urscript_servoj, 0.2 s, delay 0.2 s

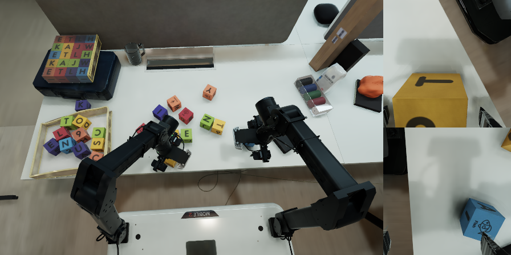R joints 12 91 77 -72 -9 -77, 285 -206 138, 0 18 -98, 100 1 0, 74. L joints -32 105 72 -55 8 89, 275 112 43, -9 -14 -99, -87 49 1, 76. Camera 32 31 886, 41 -1 -91, -4 -100 0
servoj([0.2162, 1.5836, 1.3519, -1.2503, -0.1597, -1.3422]) # right
rq_move(39) # right
servoj([-0.5549, 1.8409, 1.2535, -0.9614, 0.1447, 1.5538]) # left
rq_move(35) # left

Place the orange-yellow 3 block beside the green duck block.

rq_move(38) # right
servoj([-0.5570, 1.8505, 1.2243, -0.9159, 0.1462, 1.5423]) # left
rq_move(73) # left
